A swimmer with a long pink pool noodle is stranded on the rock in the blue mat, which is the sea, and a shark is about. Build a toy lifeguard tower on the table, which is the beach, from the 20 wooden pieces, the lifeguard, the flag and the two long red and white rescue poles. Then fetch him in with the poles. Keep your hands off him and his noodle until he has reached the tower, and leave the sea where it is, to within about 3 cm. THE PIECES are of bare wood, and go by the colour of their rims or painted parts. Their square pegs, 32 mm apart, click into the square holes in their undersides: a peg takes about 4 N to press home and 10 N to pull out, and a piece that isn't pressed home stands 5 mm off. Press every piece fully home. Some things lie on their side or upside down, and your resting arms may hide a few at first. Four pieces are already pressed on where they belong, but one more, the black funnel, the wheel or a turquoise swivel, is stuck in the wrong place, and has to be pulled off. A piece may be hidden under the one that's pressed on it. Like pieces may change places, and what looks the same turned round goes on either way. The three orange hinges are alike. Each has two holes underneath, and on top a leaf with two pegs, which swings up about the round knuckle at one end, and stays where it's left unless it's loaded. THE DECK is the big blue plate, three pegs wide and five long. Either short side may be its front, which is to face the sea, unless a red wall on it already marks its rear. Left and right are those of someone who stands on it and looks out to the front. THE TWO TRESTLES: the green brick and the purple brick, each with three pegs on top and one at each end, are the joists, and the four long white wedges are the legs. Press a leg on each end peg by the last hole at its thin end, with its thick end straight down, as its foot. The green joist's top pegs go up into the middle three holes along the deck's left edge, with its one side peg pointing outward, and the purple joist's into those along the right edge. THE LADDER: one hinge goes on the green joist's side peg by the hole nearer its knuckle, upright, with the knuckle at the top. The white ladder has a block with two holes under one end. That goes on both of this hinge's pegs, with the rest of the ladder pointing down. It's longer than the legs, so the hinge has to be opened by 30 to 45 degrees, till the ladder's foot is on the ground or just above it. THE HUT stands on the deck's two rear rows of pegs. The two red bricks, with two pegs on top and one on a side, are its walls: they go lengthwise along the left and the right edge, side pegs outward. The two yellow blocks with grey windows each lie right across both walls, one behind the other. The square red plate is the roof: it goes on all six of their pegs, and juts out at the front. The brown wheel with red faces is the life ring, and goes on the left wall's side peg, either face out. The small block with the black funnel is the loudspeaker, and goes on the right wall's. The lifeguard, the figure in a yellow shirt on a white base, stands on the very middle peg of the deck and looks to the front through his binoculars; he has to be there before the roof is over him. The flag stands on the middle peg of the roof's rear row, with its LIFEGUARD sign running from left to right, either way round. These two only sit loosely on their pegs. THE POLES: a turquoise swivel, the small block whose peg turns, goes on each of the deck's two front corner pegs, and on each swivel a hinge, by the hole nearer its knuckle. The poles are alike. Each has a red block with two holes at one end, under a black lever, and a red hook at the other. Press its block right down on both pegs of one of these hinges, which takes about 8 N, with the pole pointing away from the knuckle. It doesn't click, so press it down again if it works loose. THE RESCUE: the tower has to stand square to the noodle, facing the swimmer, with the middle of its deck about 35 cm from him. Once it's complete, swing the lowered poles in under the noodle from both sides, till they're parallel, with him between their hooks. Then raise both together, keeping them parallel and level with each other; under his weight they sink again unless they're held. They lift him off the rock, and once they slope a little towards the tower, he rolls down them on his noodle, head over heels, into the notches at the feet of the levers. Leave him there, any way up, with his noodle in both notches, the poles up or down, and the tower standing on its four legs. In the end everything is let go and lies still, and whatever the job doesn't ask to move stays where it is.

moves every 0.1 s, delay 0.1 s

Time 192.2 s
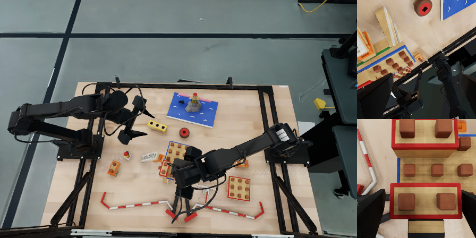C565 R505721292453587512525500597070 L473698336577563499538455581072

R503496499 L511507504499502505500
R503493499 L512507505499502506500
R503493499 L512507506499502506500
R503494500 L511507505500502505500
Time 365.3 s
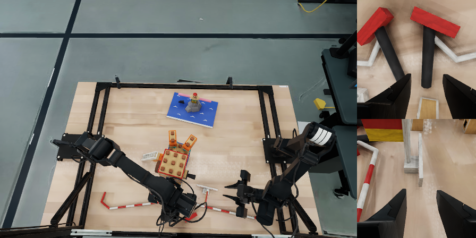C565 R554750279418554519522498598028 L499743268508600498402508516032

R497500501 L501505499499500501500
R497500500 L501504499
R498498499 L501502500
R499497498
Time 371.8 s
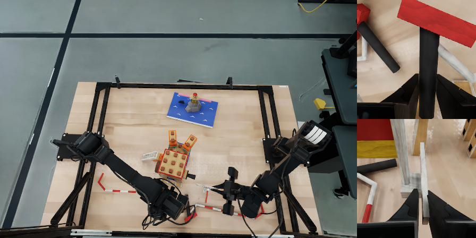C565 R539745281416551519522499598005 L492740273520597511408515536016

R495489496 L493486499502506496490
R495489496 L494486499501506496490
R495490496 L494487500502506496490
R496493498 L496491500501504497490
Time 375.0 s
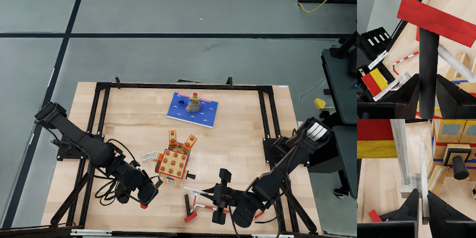C565 R525717274417551520523499597005 L480701276557579478446556563016

R496488499 L497491508501503494490
R495485499 L497489510502504493490
R494486499 L497489510501504492490
R495488499 L498491509501503493490
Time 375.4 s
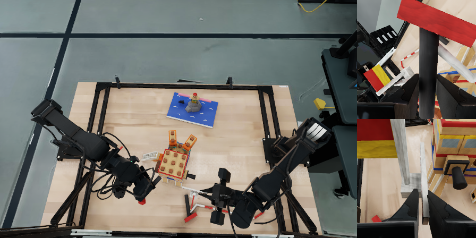C565 R523713273417552520524500597005 L478698279561575476453559566016

R496488500 L499492510501502494490
R496488501 L499492511501501493490
R495487501 L499492513501501492490
R495486500 L499492513502502492490
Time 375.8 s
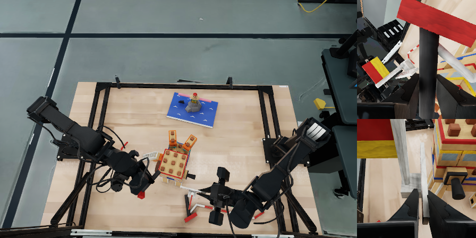C565 R522709273417552520524500597005 L478695283568569475461563567016

R496487500 L499492513502502493490
R497488501 L500493513501501493490
R496487502 L501495514501500493490
R496487502 L501495514501500492490
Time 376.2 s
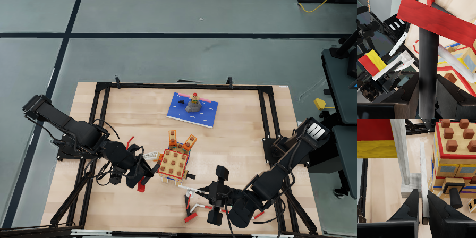C565 R520704274417552520524500597005 L478692288574562475469565569016

R496486501 L501494514501500492490
R496487501500500499496 L501495513501500492490
R498491501 L500497508500499495490
R498491502 L501497509501499495490
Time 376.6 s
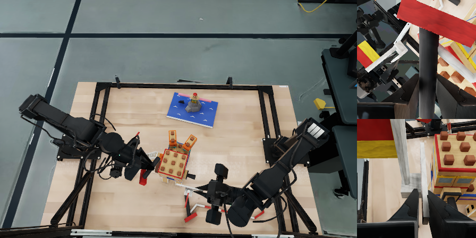C565 R518699275417552521524500597005 L478690294581554476476567570016

R497489503 L501495512501499493490
R496485503 L502495515502499492490
R496485504 L502495514502499492490
R497488503499501500496 L502495511501499493490
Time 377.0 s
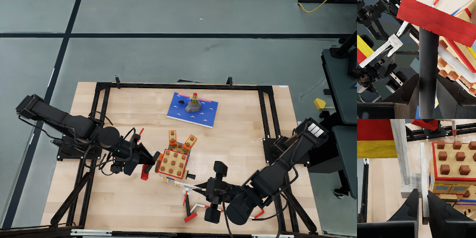C565 R517695275417552521524500597005 L479689298585547478481568571016

R497489504 L502496511501498493490
R497488505 L502495513502498493490
R496486505 L502495514503498492490
R496486505 L502494514503498492490
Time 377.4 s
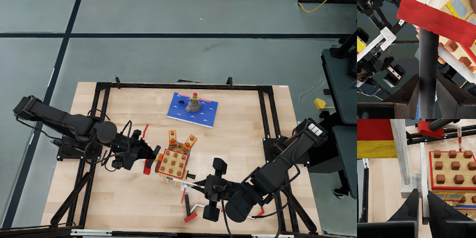C565 R516690277418553521525500597005 L480687303590539481486568572016

R497490504 L501496510502498494490
R497490505 L501496511501497494490
R496490506 L501496513502496493490
R495489508 L501494515502496493490
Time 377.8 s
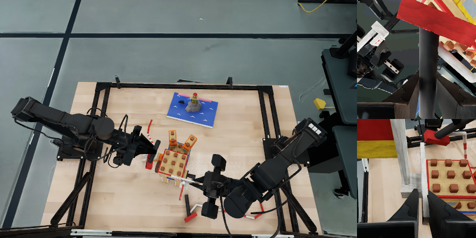C565 R514685279418553521525500597005 L480686307594531484490567573016

R495489508500501501496 L501494515502496493490
R495490507 L500495514502497494490
R493494507 L501496513502497494490
R492498508 L502495514503496494490
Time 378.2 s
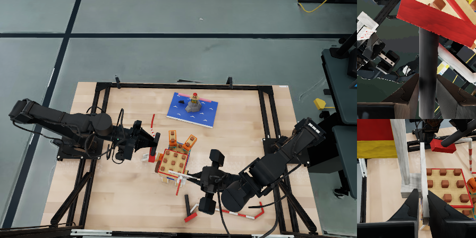C565 R512682282417552522526500597005 L481684313597522490492566575016

R491500509 L503496515503495494490
R491499509 L502495514503496493490
R491499508 L502496514503496494490
R492502508500501501496 L505498513504497495490
